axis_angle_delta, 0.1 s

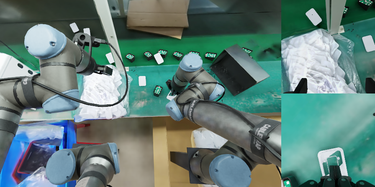R 377 -166 31, 0 0 -100, -67 -74 0, 3. L 381 207 256, 34 -6 -94, -17 -99 0, 88. Camera 75 1 765, 37 3 -93, 3 -100 -2

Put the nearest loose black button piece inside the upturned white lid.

right position: 0.0 0.0 -0.9; rotation: -0.55 0.64 -0.54 0.2; gripper: 0.0
left position: 0.0 0.0 0.0; rotation: 0.92 0.38 -0.03 0.1; gripper: 8.8
